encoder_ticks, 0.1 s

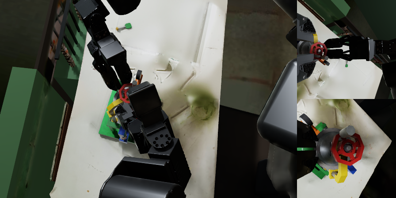R joints 75 -149 -60 -71 -43 -18 76, 464 -89 226, -35 35 -87, 71 70 -1, 6. L joints 80 127 104 -129 135 49 45, 391 3 384, 46 -54 -71, -77 -64 0, 25. Camera 304 198 1105, 8 -29 -96, -97 -26 0
2896,351,1368,1239,1559,1843,2915,6,2955,3494,3234,578,3584,2609,2555,25

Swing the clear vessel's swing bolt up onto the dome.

2898,355,1365,1228,1550,1845,2911,4,2955,3494,3234,578,3584,2609,2555,26
